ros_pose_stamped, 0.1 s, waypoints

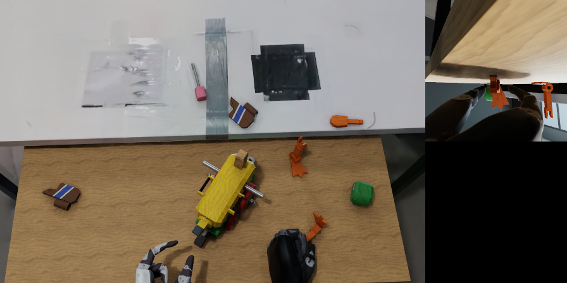R 347 -196 -43, 61 -65 -46, 73 69 0, 35, tips 0 99 171, 1 152 187, -13 98 116, -31 103 119, -51 105 116. L 294 44 51, 74 -61 28, 64 77 -1, 32, tips 36 90 174, 37 140 185, 37 94 119, 53 96 115, 70 102 112. Camera 126 -17 905, 42 2 -91, 4 -100 0
right_pose: {position: {x: 0.3474, y: -0.1956, z: -0.0427}, orientation: {x: 0.338, y: 0.786, z: -0.206, w: 0.474}}
right_gripper: {position: 0.0353}
right_thumb: {thumb_x: 0.0000, thumb_y: 0.0991, thumb_z: 0.1707}
right_index: {index_x: 0.0011, index_y: 0.1524, index_z: 0.1871}
right_middle: {middle_x: -0.0131, middle_y: 0.0979, middle_z: 0.1164}
right_ring: {ring_x: -0.0308, ring_y: 0.1028, ring_z: 0.1190}
right_little: {little_x: -0.0514, little_y: 0.1045, little_z: 0.1155}
left_pose: {position: {x: 0.2943, y: 0.0441, z: 0.0511}, orientation: {x: 0.198, y: 0.567, z: -0.274, w: 0.751}}
left_gripper: {position: 0.0323}
left_thumb: {thumb_x: 0.0364, thumb_y: 0.0901, thumb_z: 0.1744}
left_index: {index_x: 0.0374, index_y: 0.1402, index_z: 0.1845}
left_middle: {middle_x: 0.0372, middle_y: 0.0940, middle_z: 0.1188}
left_ring: {ring_x: 0.0533, ring_y: 0.0962, ring_z: 0.1149}
left_little: {little_x: 0.0704, little_y: 0.1022, little_z: 0.1115}

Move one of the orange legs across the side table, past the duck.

right_pose: {position: {x: 0.3522, y: -0.2018, z: -0.0464}, orientation: {x: 0.346, y: 0.785, z: -0.203, w: 0.472}}
right_gripper: {position: 0.0325}
right_thumb: {thumb_x: -0.0001, thumb_y: 0.0989, thumb_z: 0.1708}
right_index: {index_x: 0.0011, index_y: 0.1535, index_z: 0.1872}
left_pose: {position: {x: 0.2940, y: 0.0436, z: 0.0505}, orientation: {x: 0.199, y: 0.567, z: -0.273, w: 0.751}}
left_gripper: {position: 0.0382}
left_thumb: {thumb_x: 0.0364, thumb_y: 0.0908, thumb_z: 0.1742}
left_index: {index_x: 0.0374, index_y: 0.1390, index_z: 0.1843}
left_little: {little_x: 0.0704, little_y: 0.1022, little_z: 0.1114}
